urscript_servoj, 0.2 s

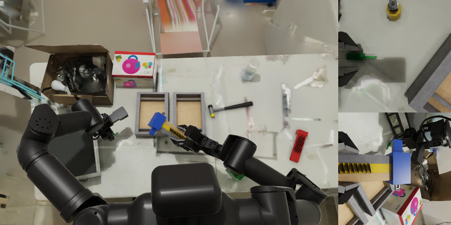R joints -5 -44 42 -133 -29 40 2, 330 -2 187, 46 70 -54, 85 -52 5, 50. L joints 83 134 35 -95 78 36 -6, 372 318 46, 0 -3 -100, -83 -55 2, 28. Camera 36 23 1308, 33 0 -94, -3 -100 -1
servoj([-0.0807, -0.7744, 0.7328, -2.3252, -0.4977, 0.7066, 0.0322]) # right
rq_move(136) # right
servoj([1.4405, 2.3460, 0.6171, -1.6496, 1.3645, 0.6240, -0.1059]) # left
rq_move(188) # left

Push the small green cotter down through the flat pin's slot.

rq_move(234) # right
servoj([1.4539, 2.3663, 0.6107, -1.6311, 1.3535, 0.6302, -0.1048]) # left
rq_move(186) # left
